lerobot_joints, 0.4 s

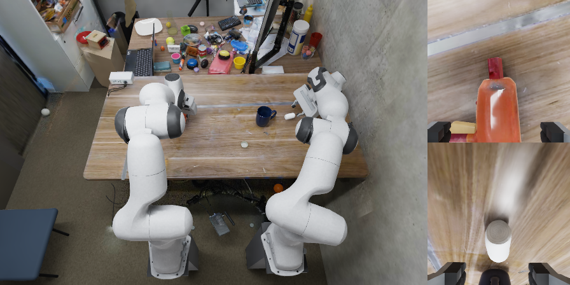R joints -23 69 -2 -52 33 91 87, 671 -430 64, -16 65 -74, -97 -24 1, 53. L joints -1 41 -1 -101 2 142 59, 657 228 75, 0 0 -100, -28 -96 0, 78. Camera -192 43 1179, 51 0 -86, -2 -100 -1
{"right_j1.pos": -23.4, "right_j2.pos": 69.1, "right_j3.pos": -1.5, "right_j4.pos": -52.0, "right_j5.pos": 33.2, "right_j6.pos": 91.2, "right_j7.pos": 87.5, "right_grip.pos": 68, "left_j1.pos": -0.7, "left_j2.pos": 41.1, "left_j3.pos": -1.5, "left_j4.pos": -101.4, "left_j5.pos": 1.6, "left_j6.pos": 142.3, "left_j7.pos": 58.6, "left_grip.pos": 100}

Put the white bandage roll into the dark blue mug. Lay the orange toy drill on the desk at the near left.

{"right_j1.pos": -23.4, "right_j2.pos": 73.7, "right_j3.pos": -1.2, "right_j4.pos": -49.3, "right_j5.pos": 33.2, "right_j6.pos": 93.1, "right_j7.pos": 86.7, "right_grip.pos": 69, "left_j1.pos": -0.7, "left_j2.pos": 44.8, "left_j3.pos": -1.4, "left_j4.pos": -100.6, "left_j5.pos": 1.8, "left_j6.pos": 145.3, "left_j7.pos": 58.4, "left_grip.pos": 100}
